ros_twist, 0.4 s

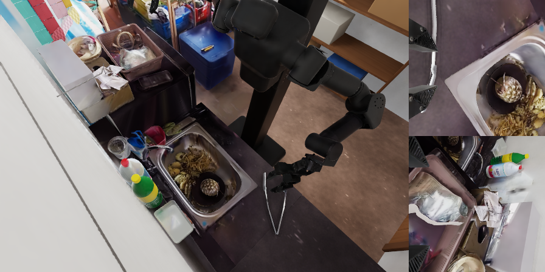R 273 -548 526, 70 40 -59, 51 -86 1, 103. L 265 418 97, 37 -26 -89, -58 -82 -1, 52. Camera 744 468 1188, -33 -38 -87, -75 66 0

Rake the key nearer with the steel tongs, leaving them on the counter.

right_twist: {linear: {x: 0.000, y: 0.000, z: 0.000}, angular: {x: 0.00, y: 0.00, z: 0.00}}
right_gripper: {position: 0.103}
left_twist: {linear: {x: -0.045, y: -0.043, z: -0.002}, angular: {x: -0.04, y: -0.12, z: 1.53}}
left_gripper: {position: 0.053}
